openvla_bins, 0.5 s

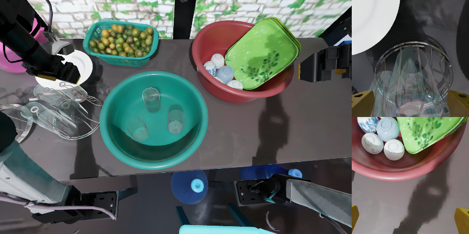R 359 -113 350, -6 -9 99, 100 -7 6, 94. L -379 -128 483, -3 36 93, 98 18 -4, 70. Camera 570, 4 -40 -92

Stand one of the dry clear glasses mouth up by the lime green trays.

128 128 128 128 128 128 255 127 131 138 128 128 128 186
